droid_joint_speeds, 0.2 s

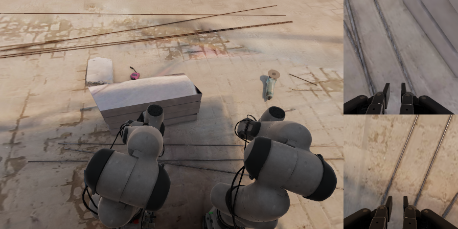R joints -21 -6 -3 -154 -4 155 44, 410 -417 159, 11 -8 -99, -90 -44 -7, 22. L joints 28 -21 -44 -163 -14 152 -75, 376 184 152, 11 12 -99, 94 -33 7, 22. Camera -168 46 1209, 57 3 -82, 8 -100 2

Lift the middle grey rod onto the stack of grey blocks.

[-0.09, 0.76, -0.02, 0.53, 0.24, -0.07, 0.44, 0.75, 0.65, 1.15, -0.34, 0.33, 1.70, 0.19, -2.10, 0.75]
